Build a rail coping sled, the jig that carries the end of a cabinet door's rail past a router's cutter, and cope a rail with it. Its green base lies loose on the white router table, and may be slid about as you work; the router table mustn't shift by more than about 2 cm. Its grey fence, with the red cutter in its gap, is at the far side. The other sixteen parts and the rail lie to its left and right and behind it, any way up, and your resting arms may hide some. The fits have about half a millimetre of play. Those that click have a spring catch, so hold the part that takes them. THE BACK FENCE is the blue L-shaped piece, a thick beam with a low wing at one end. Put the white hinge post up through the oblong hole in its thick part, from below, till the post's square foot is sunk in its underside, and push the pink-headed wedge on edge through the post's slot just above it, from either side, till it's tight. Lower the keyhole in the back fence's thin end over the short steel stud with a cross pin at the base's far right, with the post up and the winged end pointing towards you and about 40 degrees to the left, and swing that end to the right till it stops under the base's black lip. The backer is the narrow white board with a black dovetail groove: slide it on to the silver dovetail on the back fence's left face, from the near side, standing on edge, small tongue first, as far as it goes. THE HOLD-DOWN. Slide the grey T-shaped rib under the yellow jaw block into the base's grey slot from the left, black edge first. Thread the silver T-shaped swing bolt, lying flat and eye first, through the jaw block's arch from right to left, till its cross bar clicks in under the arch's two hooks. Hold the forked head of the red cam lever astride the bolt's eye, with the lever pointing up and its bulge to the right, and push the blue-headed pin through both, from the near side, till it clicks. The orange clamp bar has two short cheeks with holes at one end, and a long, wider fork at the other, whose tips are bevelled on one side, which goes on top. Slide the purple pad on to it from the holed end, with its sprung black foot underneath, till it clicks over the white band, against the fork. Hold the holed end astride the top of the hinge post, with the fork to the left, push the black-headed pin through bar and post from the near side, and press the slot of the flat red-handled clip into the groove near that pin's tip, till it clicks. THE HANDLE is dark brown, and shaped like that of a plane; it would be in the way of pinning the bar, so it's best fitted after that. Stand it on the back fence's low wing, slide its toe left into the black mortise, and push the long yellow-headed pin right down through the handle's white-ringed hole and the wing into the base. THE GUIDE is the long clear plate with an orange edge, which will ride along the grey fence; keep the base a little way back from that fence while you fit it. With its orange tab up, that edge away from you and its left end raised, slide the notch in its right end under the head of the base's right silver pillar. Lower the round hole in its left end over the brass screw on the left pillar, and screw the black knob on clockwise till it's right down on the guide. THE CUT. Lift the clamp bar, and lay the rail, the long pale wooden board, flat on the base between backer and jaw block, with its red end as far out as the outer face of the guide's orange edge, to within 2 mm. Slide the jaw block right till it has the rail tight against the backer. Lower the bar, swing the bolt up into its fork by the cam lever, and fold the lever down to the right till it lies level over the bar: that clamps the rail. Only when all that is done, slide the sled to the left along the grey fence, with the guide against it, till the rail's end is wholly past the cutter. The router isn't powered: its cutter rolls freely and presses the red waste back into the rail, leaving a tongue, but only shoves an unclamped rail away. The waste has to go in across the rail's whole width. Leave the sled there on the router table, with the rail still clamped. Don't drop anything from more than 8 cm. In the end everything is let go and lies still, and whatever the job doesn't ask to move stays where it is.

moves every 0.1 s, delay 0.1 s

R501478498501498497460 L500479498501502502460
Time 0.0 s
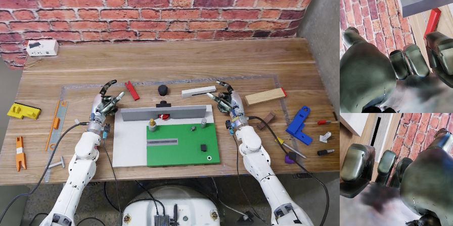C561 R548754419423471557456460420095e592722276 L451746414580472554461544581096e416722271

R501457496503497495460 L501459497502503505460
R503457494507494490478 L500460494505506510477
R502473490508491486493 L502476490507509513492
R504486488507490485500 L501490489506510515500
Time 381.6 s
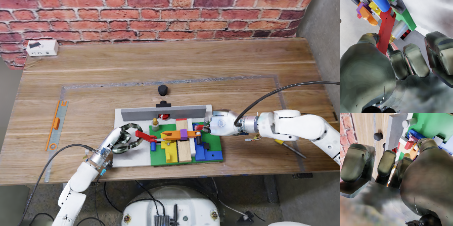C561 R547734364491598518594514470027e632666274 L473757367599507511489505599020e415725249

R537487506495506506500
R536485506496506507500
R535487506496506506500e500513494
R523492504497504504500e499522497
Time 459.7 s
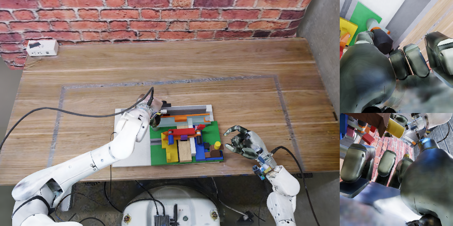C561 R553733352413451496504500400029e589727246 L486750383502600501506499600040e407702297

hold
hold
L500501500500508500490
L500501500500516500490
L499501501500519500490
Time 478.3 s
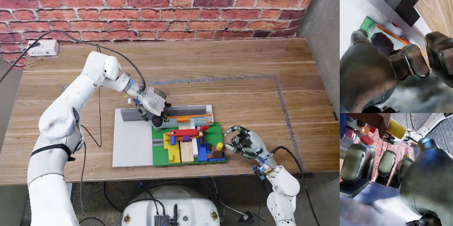C561 R553733352413451496504500400029e589727246 L487753385500600497600500495063e431666328

L501499498500492499500
L500498498500484500500
L495499498500480500500
L496499498500479499500e453522475
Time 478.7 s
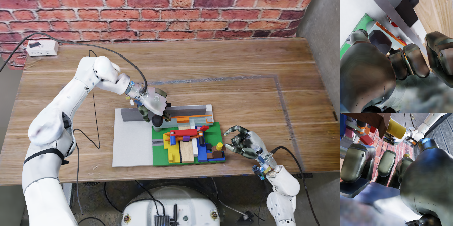C561 R553733352413451496504500400029e589727246 L488752385501600498600500509063e423670325

L495501498500479500500e454519472
L491505496500480502500
L495505494500481501500
L497504494500481500500
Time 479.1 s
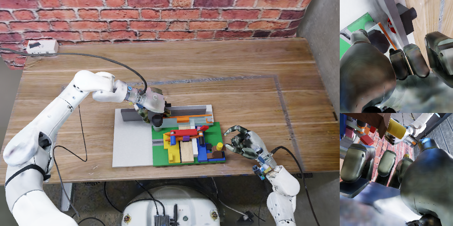C561 R553733352413451496504500400029e589727246 L487751385502600498593499538063e408677314

L498504495500481500500
L499503495499481500500
L499502494499481500500
L499502495500481500500
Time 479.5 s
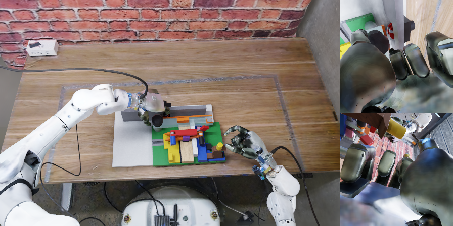C561 R553733352413451496504500400029e589727246 L487752385502600499578499563063e399682305

L500502494500481500500
L501502493499481500500
L501502494499481499500
L501502495499481499500
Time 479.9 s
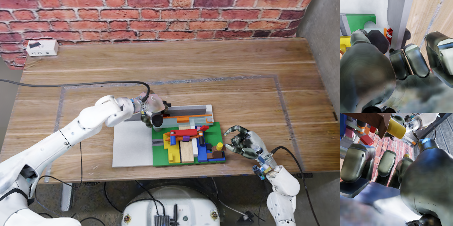C561 R553733352413451496504500400029e589727246 L487752384502600500557499582063e396686299

L501503495499481500500e507521492
L504502494499481500500e511523495
L506502493499481499500
L505501494499482499500
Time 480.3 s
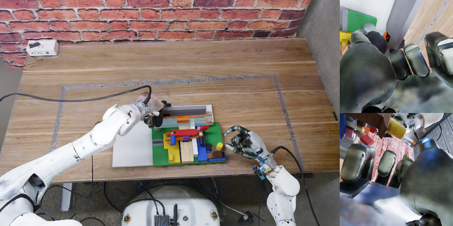C561 R553733352413451496504500400029e589727246 L486752384502600501531499595063e399693296

L505503494499482499500
L506503494499481499500
L506504493499489499460
L506504494499498499460
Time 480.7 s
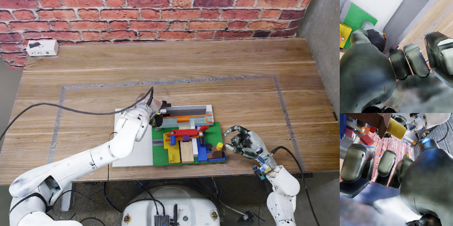C561 R553733352413451496504500400029e589727246 L486752383502600501506498600052e406699298

L500502498499500500462
L500502499499500500463
L500502499499500500463
L500502499
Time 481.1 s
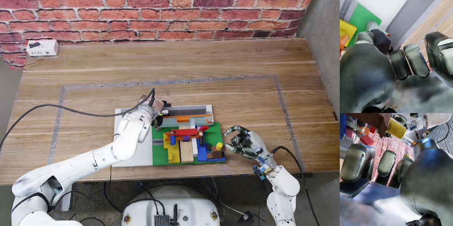C561 R553733352413451496504500400029e589727246 L487752383503600501505499600041e406700298

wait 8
L500501500500508500490
L500501500500517500490
L498501500500520501490
L498501500500519501490
L498501500499519500490
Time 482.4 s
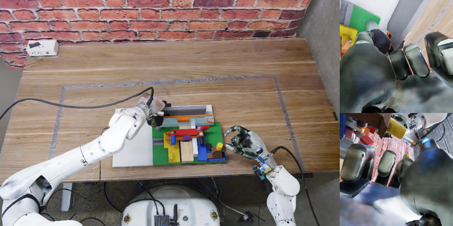C561 R553733352413451496504500400029e589727246 L487752383503600501527498596041e401695297

L498501500499520500490
L499501501500520501490
L499501501500519501490
L499501501500519501490
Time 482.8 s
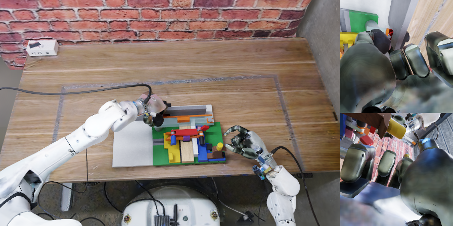C561 R553733352413451496504500400029e589727246 L488752384503600500553499585041e397689298

L499501501499519500490
L499501501499520500490
L500501501500520501490
L500501502500519501490
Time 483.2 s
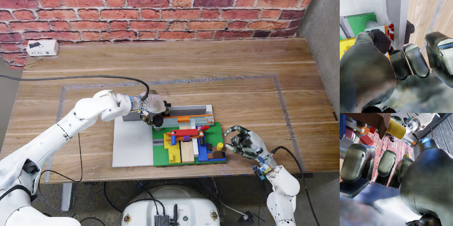C561 R553733352413451496504500400029e589727246 L488752384503600499575499567041e398684303

L500501502500519501490
L500501502500519501490
L501501502499520500490
L501501501499520500490e532490525
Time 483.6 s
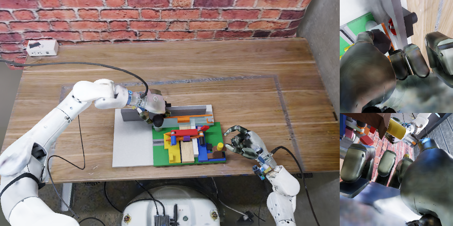C561 R553733352413451496504500400029e589727246 L488752384502600499590498543041e405680311

L501501501500519501490e534487525
L502500501500519501490
L502501501499519501490
L502501500499519501490
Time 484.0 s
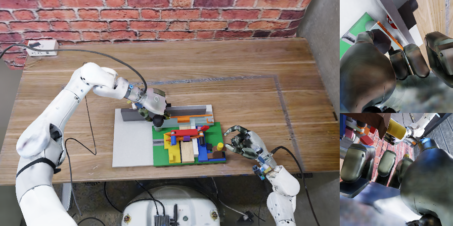C561 R553733352413451496504500400029e589727246 L489752385502600499599498515041e418674322

L502501500499519501490
L501501499500512501490
L500501499500505502490e513490505
hold
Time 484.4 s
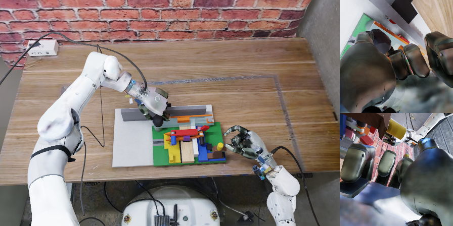C561 R553733352413451496504500400029e589727246 L489752385502600498600498496041e431667328

hold
hold
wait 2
L500501499500500500529
L500501499500500500529
